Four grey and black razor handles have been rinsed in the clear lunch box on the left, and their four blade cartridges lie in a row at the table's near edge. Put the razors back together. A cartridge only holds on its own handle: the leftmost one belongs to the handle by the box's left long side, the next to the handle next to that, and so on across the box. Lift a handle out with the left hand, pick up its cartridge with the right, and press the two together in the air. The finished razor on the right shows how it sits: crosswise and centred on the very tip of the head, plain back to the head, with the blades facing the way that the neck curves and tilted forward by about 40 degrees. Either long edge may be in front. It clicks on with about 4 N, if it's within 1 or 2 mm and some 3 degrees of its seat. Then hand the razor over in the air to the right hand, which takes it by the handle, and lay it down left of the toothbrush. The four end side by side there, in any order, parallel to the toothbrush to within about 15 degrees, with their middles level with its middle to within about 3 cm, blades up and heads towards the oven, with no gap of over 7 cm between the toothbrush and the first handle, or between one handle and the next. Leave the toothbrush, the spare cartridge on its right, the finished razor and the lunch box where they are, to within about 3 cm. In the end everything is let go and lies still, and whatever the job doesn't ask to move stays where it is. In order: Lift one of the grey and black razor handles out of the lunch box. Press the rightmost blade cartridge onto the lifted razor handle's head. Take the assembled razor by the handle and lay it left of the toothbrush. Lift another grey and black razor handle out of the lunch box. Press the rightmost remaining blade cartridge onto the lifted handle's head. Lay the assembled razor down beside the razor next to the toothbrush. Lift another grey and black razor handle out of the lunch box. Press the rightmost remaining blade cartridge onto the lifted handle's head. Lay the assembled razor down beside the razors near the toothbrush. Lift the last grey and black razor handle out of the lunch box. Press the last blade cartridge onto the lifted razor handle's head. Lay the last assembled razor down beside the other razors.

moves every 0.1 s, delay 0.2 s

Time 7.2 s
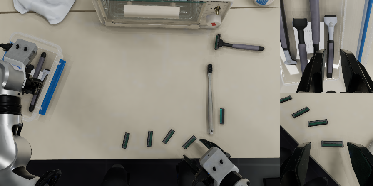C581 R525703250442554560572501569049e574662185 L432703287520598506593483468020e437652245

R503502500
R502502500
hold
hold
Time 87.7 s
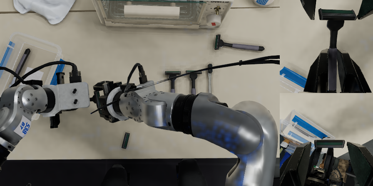C581 R472684273442579518517534408048e535622254 L463690275544589512511508401011e426638228

R501504506498514513500 L500506525507486499491
R498505510497516516500 L504503529507481496491
R497502511498517516500 L506502530507480494491
R498500512499517516500 L507499529507480493491
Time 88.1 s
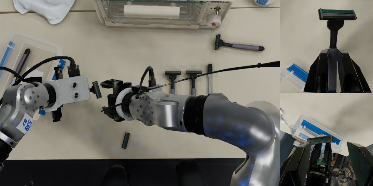C581 R475686275437573527501536407048e539625255 L462692281541588523520516403011e426638230

R499499512499518516500 L507497529507480493491
R500498512500518516500 L508494527507480492491
R500497511500518516500 L508493526507481491491
R500496511500518516500 L508490525507481490491
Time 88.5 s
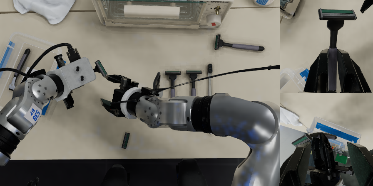C581 R474688280432562540475532409048e543632257 L465691292541582541543522413011e428640234

R501495511499519516500 L507488525506481489491
R500493510500519516480 L507486523506481488491
R498492509500518516480 L506485522506482487491
R496490510499518515489 L506485520506482487491
